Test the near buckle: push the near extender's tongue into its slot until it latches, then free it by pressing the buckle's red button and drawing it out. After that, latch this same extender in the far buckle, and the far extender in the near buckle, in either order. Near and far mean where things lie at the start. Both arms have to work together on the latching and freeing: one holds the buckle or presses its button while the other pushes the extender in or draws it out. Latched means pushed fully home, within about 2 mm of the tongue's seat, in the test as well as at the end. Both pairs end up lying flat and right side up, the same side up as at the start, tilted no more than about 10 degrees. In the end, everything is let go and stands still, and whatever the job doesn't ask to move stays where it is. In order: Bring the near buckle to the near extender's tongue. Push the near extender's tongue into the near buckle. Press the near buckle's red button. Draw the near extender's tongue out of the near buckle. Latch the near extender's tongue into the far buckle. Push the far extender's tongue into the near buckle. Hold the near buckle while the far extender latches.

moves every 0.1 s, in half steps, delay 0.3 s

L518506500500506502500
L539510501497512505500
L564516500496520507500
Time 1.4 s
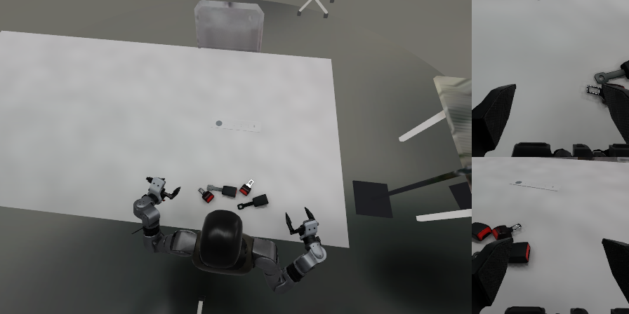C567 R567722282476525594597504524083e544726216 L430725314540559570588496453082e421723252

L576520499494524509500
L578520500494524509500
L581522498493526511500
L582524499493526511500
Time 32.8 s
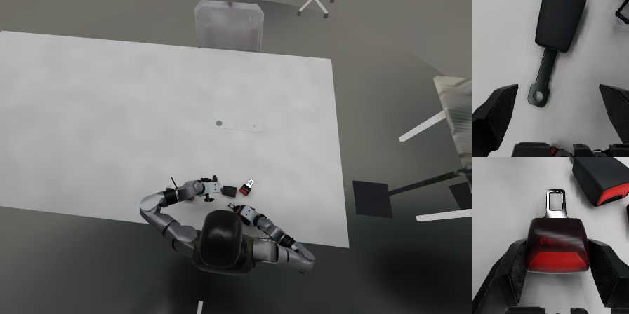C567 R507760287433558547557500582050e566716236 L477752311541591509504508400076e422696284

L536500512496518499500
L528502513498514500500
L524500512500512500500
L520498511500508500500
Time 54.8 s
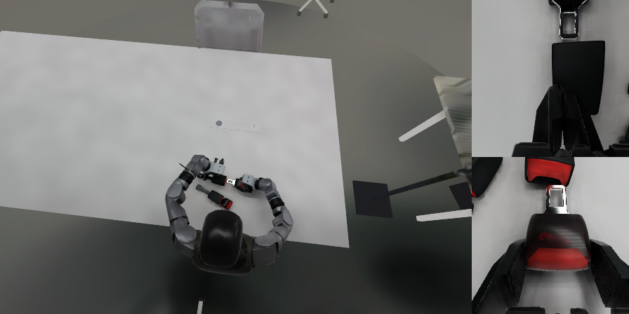C567 R507764323422558522529502596051e552722271 L481757334544589491473504404000e442705296

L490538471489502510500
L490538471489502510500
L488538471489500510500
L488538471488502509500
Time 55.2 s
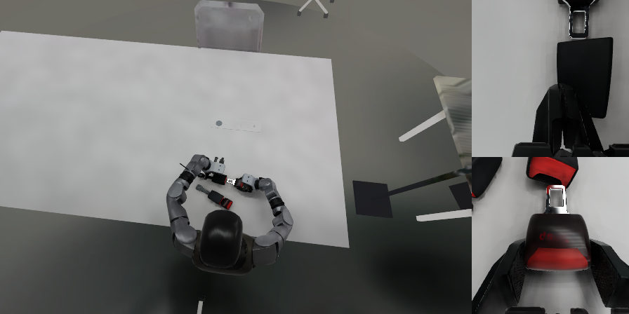C567 R507764323422558522529502596051e552722271 L481758335545589494474507404000e443706296

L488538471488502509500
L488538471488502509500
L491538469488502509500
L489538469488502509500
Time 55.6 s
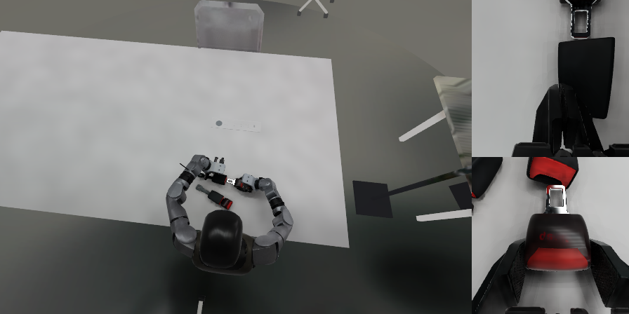C567 R506764323422558522528501596051e552722271 L481758336545589495475507404000e443706296

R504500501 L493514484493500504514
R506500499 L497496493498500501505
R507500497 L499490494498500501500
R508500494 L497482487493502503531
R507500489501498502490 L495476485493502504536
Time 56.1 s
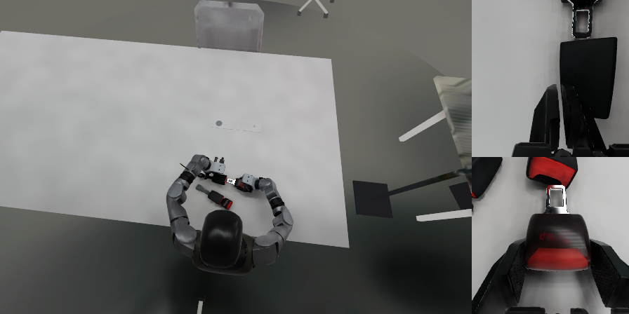C567 R507764324422558523529501596051e552722271 L482758336545589496476508403006e442706296

R504500491 L497478487493504503523
R500498490 L503476488498504501540
R498498489500498502490 L505478489498504500536
R498498489 L505478487500504500522
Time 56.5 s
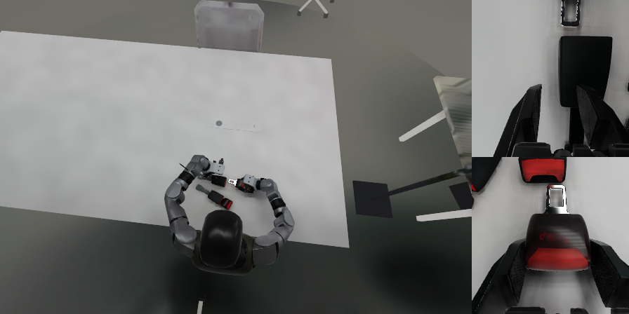C567 R509764323422558523529501596051e553722270 L480757333541591491475502403034e441705296

R498498491 L504480491500502500505
R498500491 L504482493
R498500491500498502490 L506484493
R497502493 L506484493
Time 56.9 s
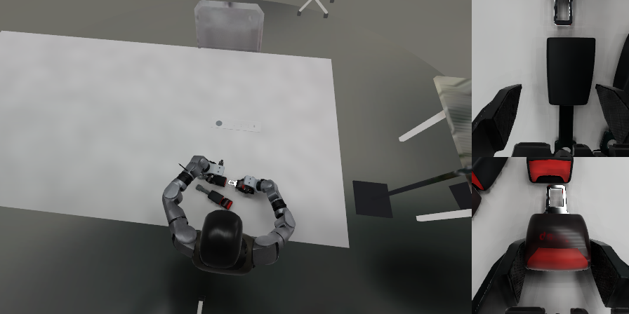C567 R509764321421558522527500596051e554722269 L479755330539591488474499403071e439704295

R499500494 L504488493
R499500494 L503490495
R497500495 L504488499
R499500498 L505488503
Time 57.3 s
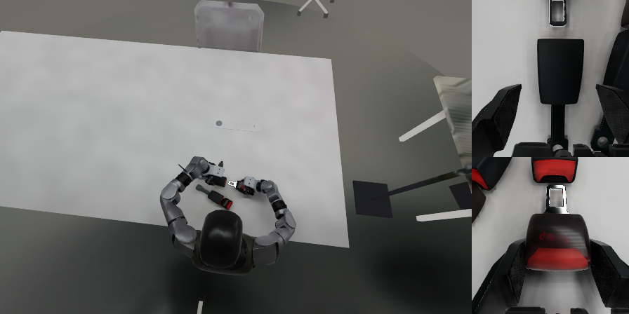C567 R508764320421558522527500596051e554722268 L478755328539591487474498404071e437703295

R499502498 L507488506
L507488506
L506488508
L507490506
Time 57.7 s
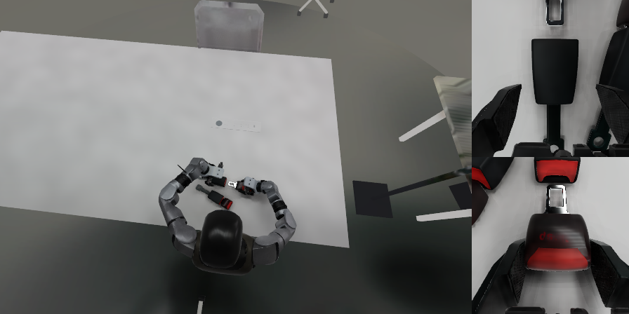C567 R508764320421557521526500596051e554722268 L478755327539591487473497404071e436703294

L505492505
L503494505
L501496502
hold
hold
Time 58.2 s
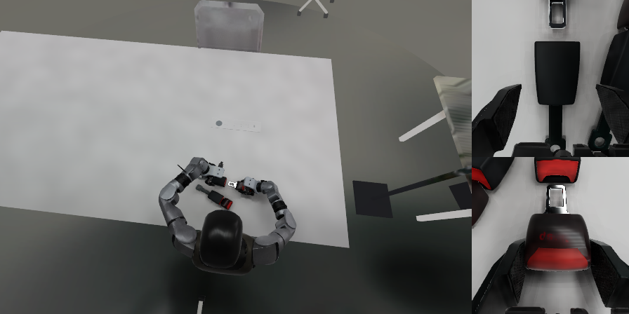C567 R508764320421557521527501596051e554722268 L479754327540591488473498404071e436703294

hold
L502508499
L507516497
L509528496
L505536495
L501538496
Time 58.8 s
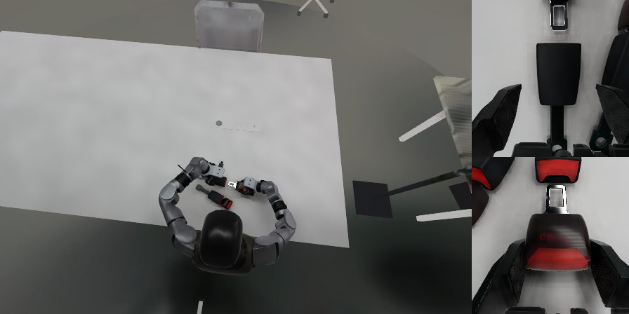C567 R508764319421557521526501596051e554722268 L479754328540591488473499404071e436703294

L499528498
L499524498
L499522498
L499524496
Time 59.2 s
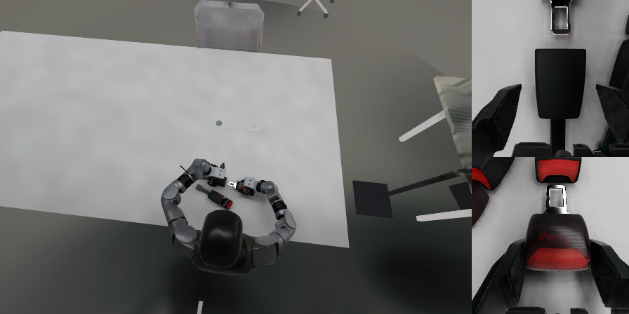C567 R508764319421557521526501596051e554722268 L481758327541590488474499404071e438705294

L497522497
L497520497
L497518497
L497518495
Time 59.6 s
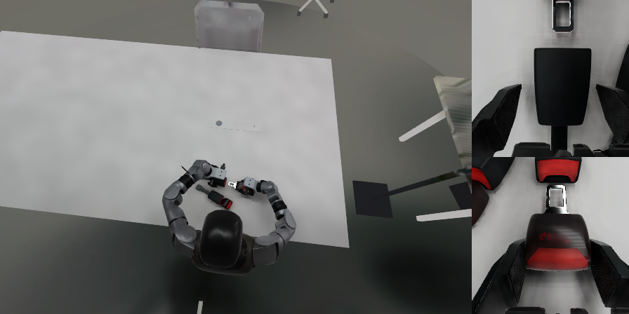C567 R508764319421557521526501596051e554722268 L482761327541590488474499403071e439707294

L497514495498502501460
L497512495498502501460
L495510495499502504460
L495508497499500504460
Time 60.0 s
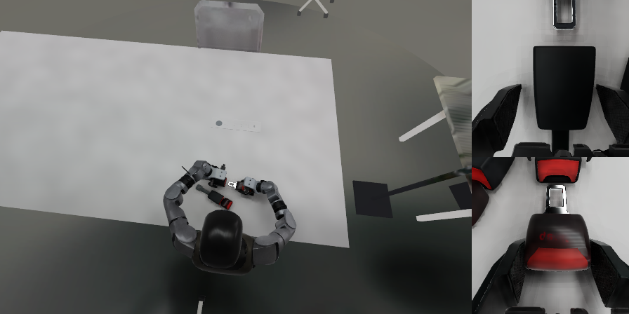C567 R508764319421557521526501596051e554722268 L482762327542590488474499403065e439707294

L495508495499500504460
L495508495499500504460
L497508495
L497506495
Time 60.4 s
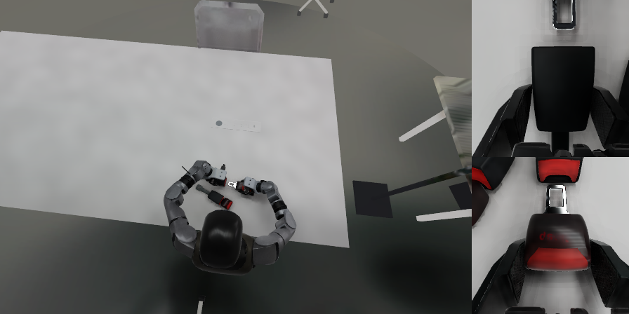C567 R508764319421557521526501596051e554722268 L482763327542590488473499404049e440708294

L497506497
L497506497
L497506497
L497506495
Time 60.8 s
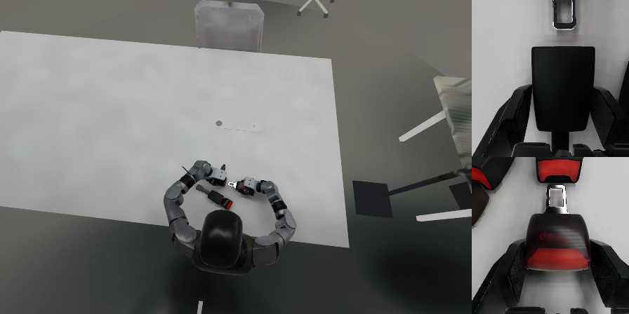C567 R508764319421557521526501596051e554722268 L482763327541590488473499404049e440707294

L497506495
L497506495
L497506497
L497506497
R496500501 L495506497
R493502503 L497506495
R484502507 L497506495
R479502510 L497506497
R472502514 L497506497
R470502514 L497506497
R468504513 L497506495
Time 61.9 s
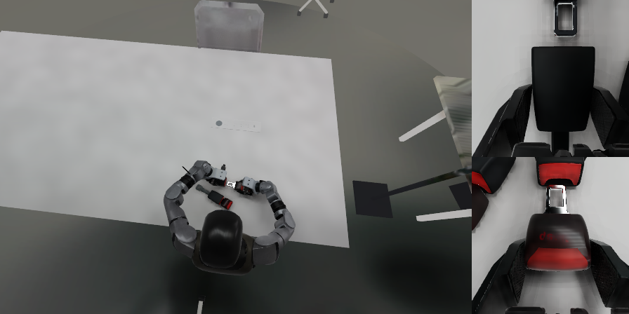C567 R506764320420556521526502596051e553723268 L482763327541590488473499404049e440707294

R471504512 L497506495
R480502508 L497506497
R480502506 L497506495
R476502505 L497506495
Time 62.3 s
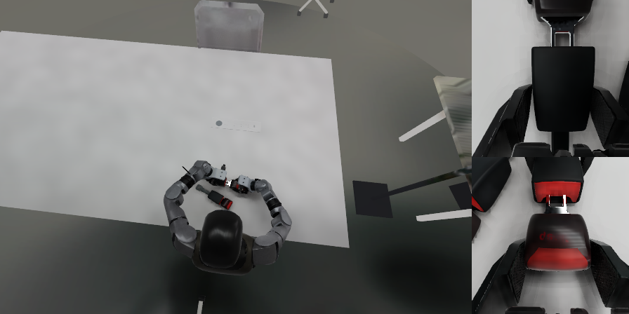C567 R500764322420556521527502596051e550724271 L482763327541590488473499404049e440707294

R476502505 L499506496
R481502504 L499506496
R487502503 L499506496
R489502504 L499506496
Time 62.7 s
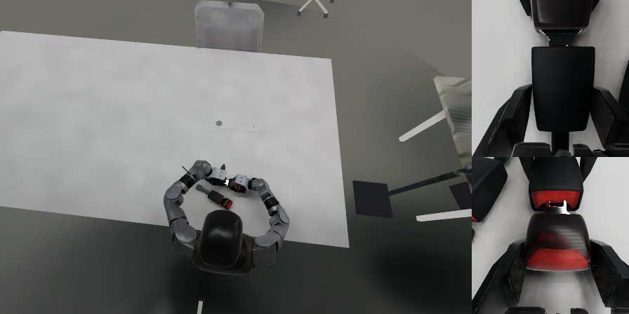C567 R497764323420556522527501596051e548724272 L481763327541591488474499404049e440707294

R487502505 L499506494
R483502504 L501506494
R485502503 L502506492
R488502499 L504506493
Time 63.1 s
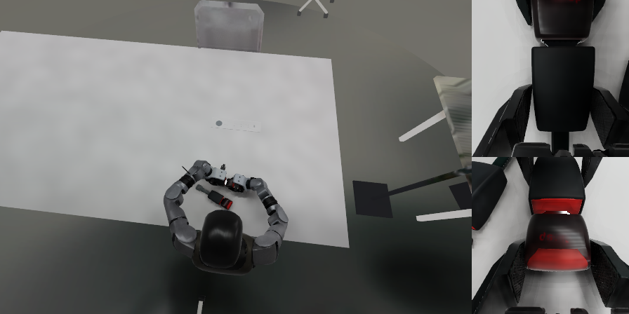C567 R495764324420557521527502596051e547724273 L481763328540591488474499404049e440707294

R488500499 L506506491
R488500499 L506506491
R490502500 L506506491
R490502500 L506506491
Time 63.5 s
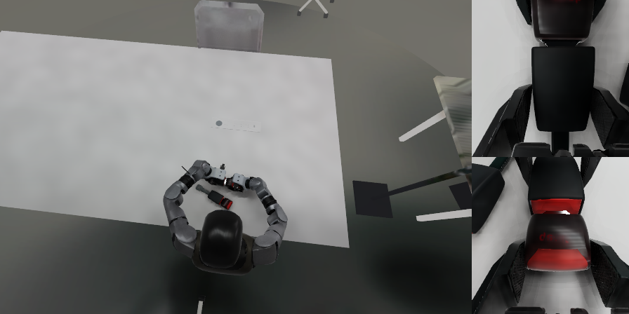C567 R495764324421557522527501596051e546724273 L480763328540591489475500403049e439707294

R490502500 L506506491
R490502500 L506506491
R494500499 L503504495
R500500500500500500490 L500500500500500500490
R500500498500500500514 L500500500500500500514
R498498500500500500511 L500500498500500500513
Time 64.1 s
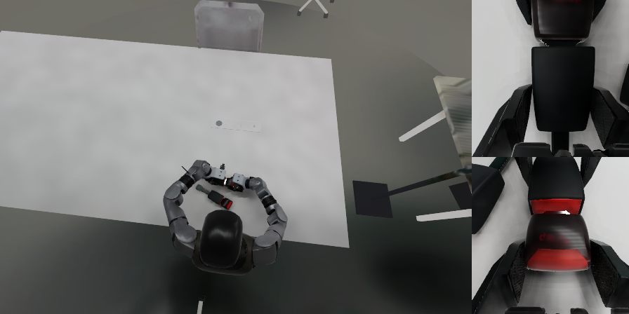C567 R495764324421557522527502596051e546724273 L480763328540591489474500403049e439707294

R498498500500500500518 L500498498500500500519
R498496500500500500509 L504492501500500498510
R498478500500500500505 L501476502500500498506
R500464500 L501460504
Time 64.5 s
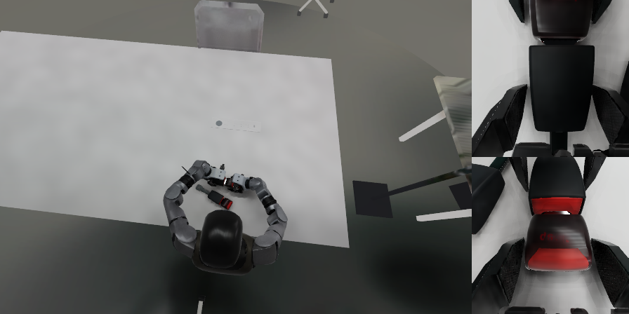C567 R495764324421557522527502596063e546724273 L480763328539591488474499403062e439707294

R515434497500500500507 L488428507502500499507
R528412494500500500507 L479406510501500496507
R533412491502498500510 L471412510501500496510
R529426488500498502507 L473428508499502496507
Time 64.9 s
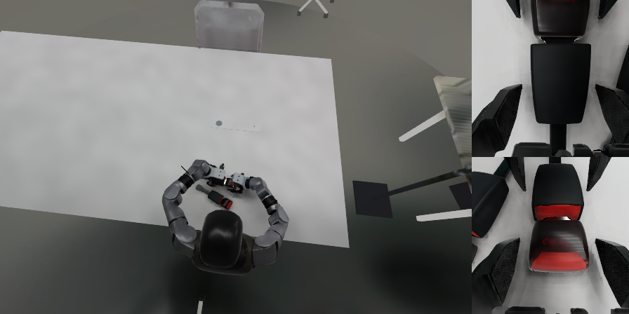C567 R496760324421557522528502596072e549722273 L479758328538592490474499403072e437704294

R518456494 L485456505
R507476497 L497474503
R500490502 L503486503
R503492505 L505488505
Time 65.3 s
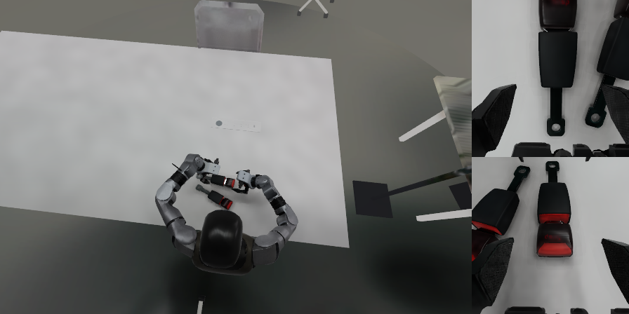C567 R502748322421557522528502596082e556718272 L473747330538592489474499403082e434699294

R505494505 L503488505
R503494505 L505488505
R503496505 L503490503
R501498502 L501494502
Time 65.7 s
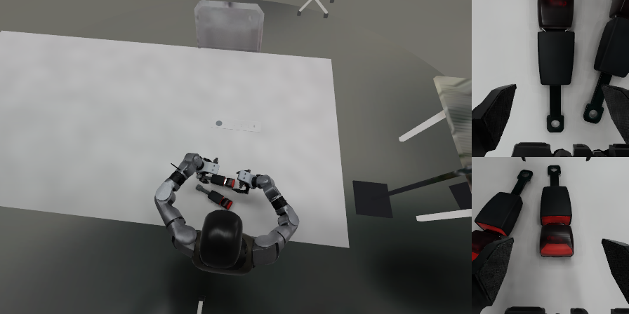C567 R501747322420557521528502596082e556717271 L473746330538592489474499403082e434698294

hold
hold
hold
hold
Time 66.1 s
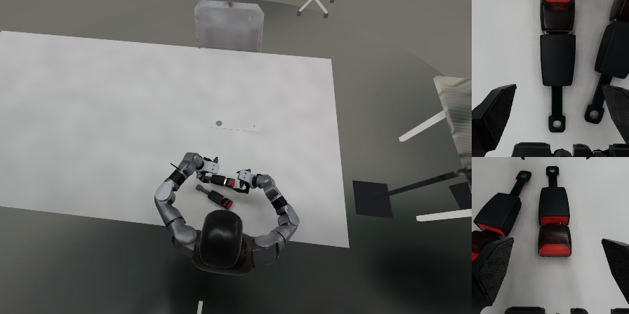C567 R502747322421557522528502596082e556717271 L473745330539591489474500403082e434698294

hold
hold
hold
hold
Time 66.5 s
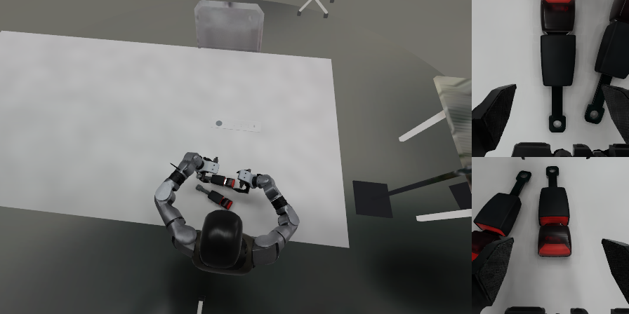C567 R502746322421557522528502596082e556717271 L473745330539591489474500403082e434698294

hold
hold
hold
hold
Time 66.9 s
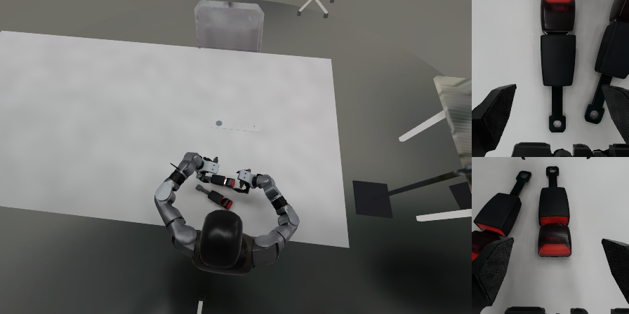C567 R502746322421557522528502596082e556717271 L473745330539591489474500403082e434698294

hold
hold
hold
hold
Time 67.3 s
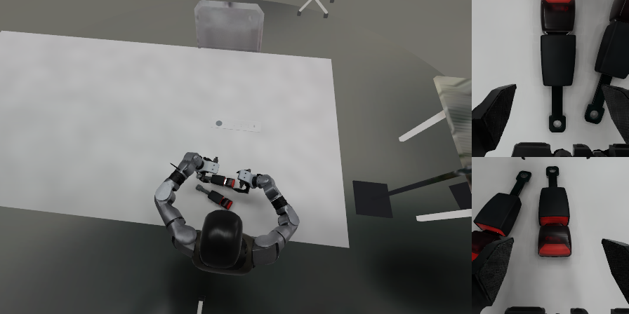C567 R502746322421557522528502596082e556717271 L473745330539591489474500403082e434698294

done
